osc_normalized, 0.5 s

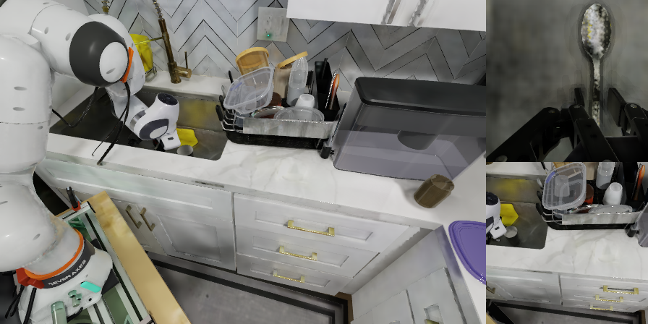R 382 316 26, -22 28 -93, 78 63 0, 30. Camera 176 -466 782, 46 50 -73, 74 -67 0

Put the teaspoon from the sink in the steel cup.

[0.000, 0.005, -0.006, 0.004, 0.004, 0.006, 0.99]
